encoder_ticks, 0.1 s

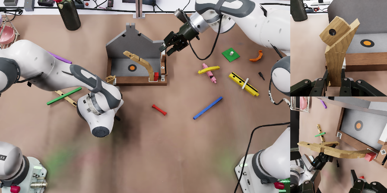R joints 26 18 -3 -108 57 113 -29, 494 -113 257, -28 70 -65, 26 -60 -76, 61. L joints -12 30 -46 -141 118 112 -150, 406 159 61, 85 -1 -52, -3 -100 -3, 24. Camera -188 0 1147, 45 -2 -89, -1 -100 1
2348,2252,2014,823,2693,3339,1721,61,1913,2388,1526,447,3385,3327,347,24

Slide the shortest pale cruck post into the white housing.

2349,2248,2014,817,2693,3340,1723,60,1900,2414,1539,471,3388,3300,331,0
